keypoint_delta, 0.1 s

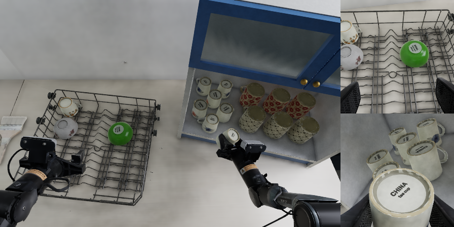R 247 717 337, -25 26 93, 92 37 14, 56. L -272 606 230, 9 66 75, 99 -1 -11, 82. Camera 871, 4 85 52, 100 -4 0

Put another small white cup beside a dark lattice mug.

R519502504523520505503480503 L499502501491500505500497502
